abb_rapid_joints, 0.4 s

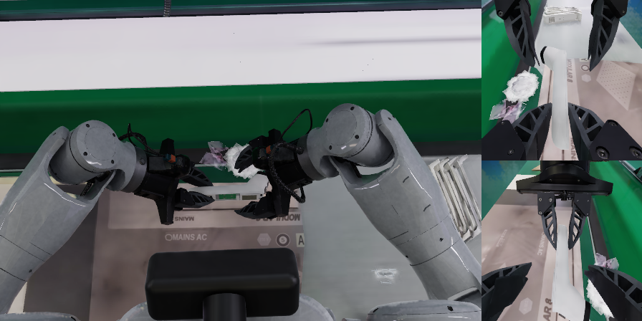R joints -79 -57 68 -112 -8 31 78, 327 -28 102, -2 71 -71, 100 2 -1, 76. L joints 76 -50 -59 -108 1 28 -69, 331 35 75, 0 -71 -71, -100 0 0, 18. Camera -50 -13 1072, 41 -1 -91, -3 -100 0
T_ROB_R: MoveAbsJ [-78.6,-56.7,67.6,-111.7,-8.2,31.1,78.2], vmax, fine, tool0;
T_ROB_R: g_MoveTo 76.4;
T_ROB_L: MoveAbsJ [75.8,-49.7,-59.4,-107.5,0.6,28.1,-69.0], vmax, fine, tool0;
T_ROB_L: g_MoveTo 17.9;

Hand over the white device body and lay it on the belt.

T_ROB_R: MoveAbsJ [-81.8,-40.1,72.7,-112.5,3.0,18.9,80.8], vmax, fine, tool0;
T_ROB_R: g_MoveTo 78.8;
T_ROB_L: MoveAbsJ [83.5,-41.1,-71.6,-104.5,-6.5,22.8,-67.7], vmax, fine, tool0;
T_ROB_L: g_MoveTo 0.0;
